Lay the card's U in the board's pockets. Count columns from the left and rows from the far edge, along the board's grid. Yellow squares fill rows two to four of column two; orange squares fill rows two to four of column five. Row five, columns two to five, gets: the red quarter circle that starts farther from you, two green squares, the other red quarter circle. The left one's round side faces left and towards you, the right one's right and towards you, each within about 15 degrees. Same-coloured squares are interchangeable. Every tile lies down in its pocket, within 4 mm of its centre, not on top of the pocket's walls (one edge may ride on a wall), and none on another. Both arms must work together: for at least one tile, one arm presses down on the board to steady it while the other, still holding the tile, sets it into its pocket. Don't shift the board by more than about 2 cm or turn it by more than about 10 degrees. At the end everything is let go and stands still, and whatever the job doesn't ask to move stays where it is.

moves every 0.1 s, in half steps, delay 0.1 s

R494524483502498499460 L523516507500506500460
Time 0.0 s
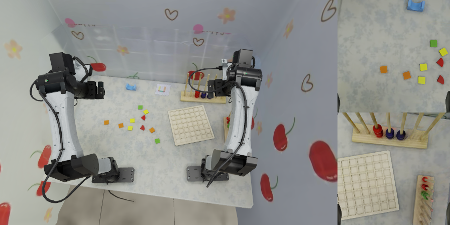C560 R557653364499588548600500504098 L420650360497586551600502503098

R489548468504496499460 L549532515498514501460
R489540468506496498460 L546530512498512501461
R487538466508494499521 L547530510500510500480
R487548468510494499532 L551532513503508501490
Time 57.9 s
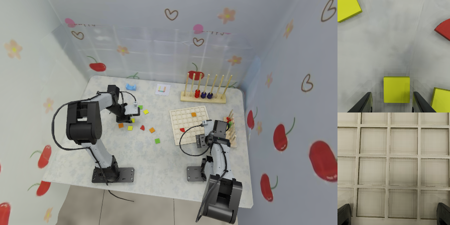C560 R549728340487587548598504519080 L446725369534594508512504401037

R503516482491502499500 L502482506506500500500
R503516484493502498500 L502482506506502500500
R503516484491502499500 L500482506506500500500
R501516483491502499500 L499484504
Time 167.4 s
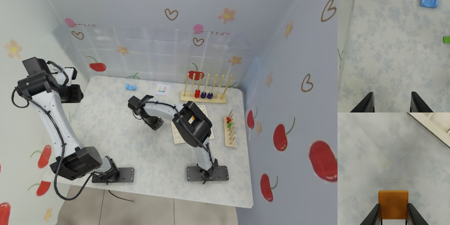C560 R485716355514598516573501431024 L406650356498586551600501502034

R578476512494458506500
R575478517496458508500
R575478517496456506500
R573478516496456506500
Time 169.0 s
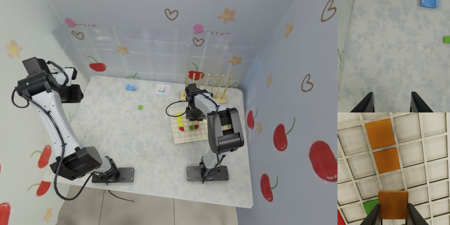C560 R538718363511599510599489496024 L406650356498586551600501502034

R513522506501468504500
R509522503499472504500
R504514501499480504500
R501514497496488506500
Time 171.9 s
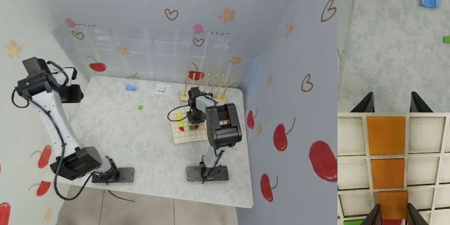C560 R540727363508599507599491514024 L406650356498586551600501502034

R488498502
R490498501
R490498501
R492498501
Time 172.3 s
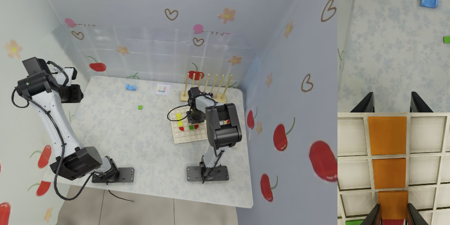C560 R540727363508599507599491513024 L406650356498586551600501502034

R492498501
R494498500
hold
hold
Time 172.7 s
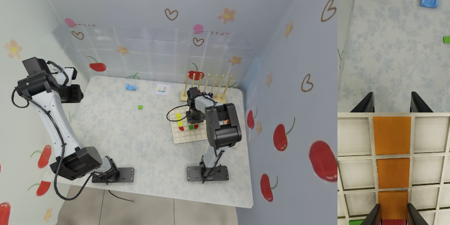C560 R539727363508599508599491513024 L406650356498586551600501502034

hold
hold
hold
R500500500500498500514
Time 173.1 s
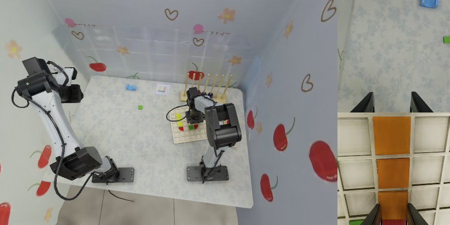C560 R538727363508599508599491513024 L406650356498586551600501502034

R501500502500498500510
R502500499
R503500501
R503500501
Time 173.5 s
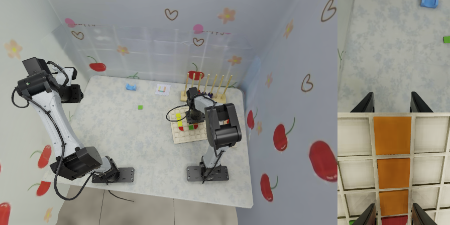C560 R538727363508599508599491514034 L406650356498586551600501502034

R501498502
R500500500
R499476509509500503500
R497454518518500505500
R485434520521484506500
R474428517516470505500
R452438520509460503504
R428444532510454505500
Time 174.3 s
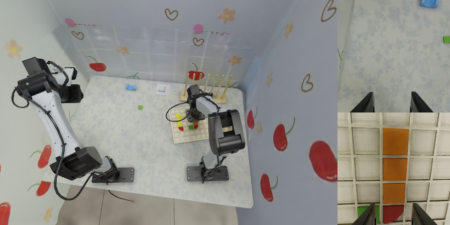C560 R537719365506599516597491521035 L406650356498586551600501502034

R432452535510462505500
R428468532508464506500
R423482529506464504500
R428492526503468503500
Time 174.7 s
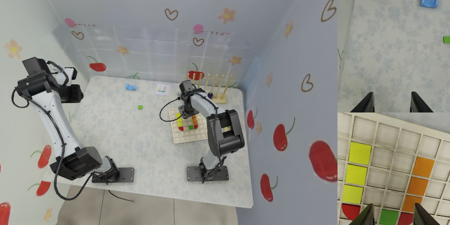C560 R526713369500598521591492540038 L406650356498586551600501502034

R425494529504466505500
R419492535506464506500
R426492533506466506500
R422492532504466507500
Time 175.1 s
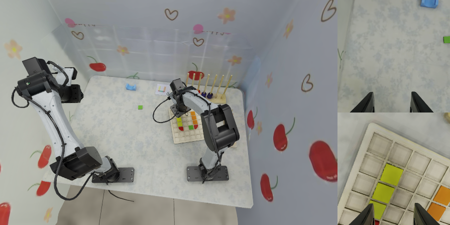C560 R514714373494597522582492556038 L406650356498586551600501502034

R418492533504464507500
R424492531504466507500
R421494530504464507500
R416494532502462508500
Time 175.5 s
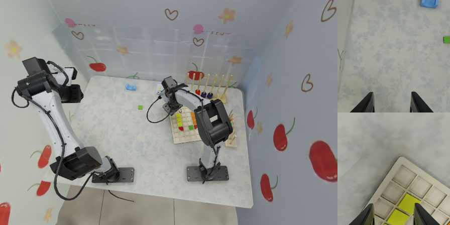C560 R504714377488597522571493570038 L406650356498586551600501502034

R423494529502466508500
R420494526502464508500
R416494526502462508500
R423496523502464506500
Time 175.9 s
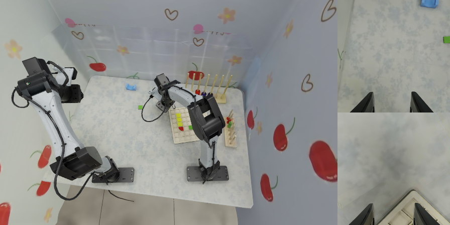C560 R492713381481596521558493581038 L406650356498586551600501502034

R420498520500462506500
R419498522500460506500
R425498521500466506500
R422500519498462507500
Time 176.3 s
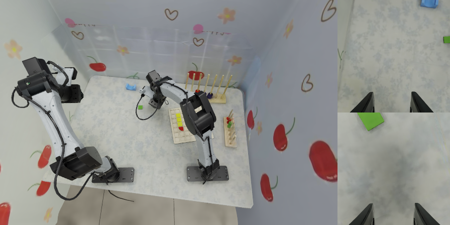C560 R480713386475595518542494590038 L406650356498586551600501502034

R416502521498460507500
R423502521501464508500
R429512515499466509500
R436518510498468507500
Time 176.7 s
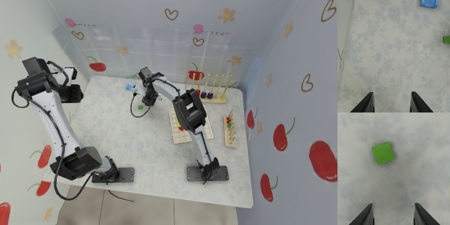C560 R469714389470595513526494596038 L406650356498586551600501502034

R441520513498470507500
R449522506497472505500
R463514502497480505500
R471514501497482505500
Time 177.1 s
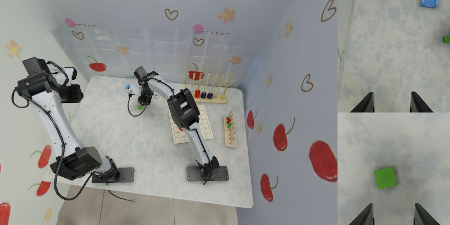C560 R462717392467594509513495599038 L406650356498586551600501502034

R477516499497482505500
R479520501497482505500
R480524498495482504500
R481522500497482503500
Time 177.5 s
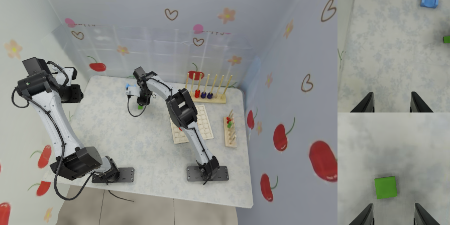C560 R459719392465594506505495600038 L406650356498586551600501502034

R483520499497482505500
R485518499497484505500
R485512501497488503500
R488508502497492503500
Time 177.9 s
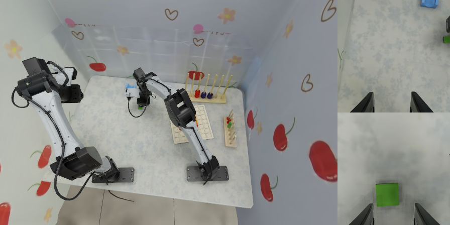C560 R458722392464593503497495600038 L406650356498586551600501502034

R492506501497496503500
R494506500
R494506500
R494506500
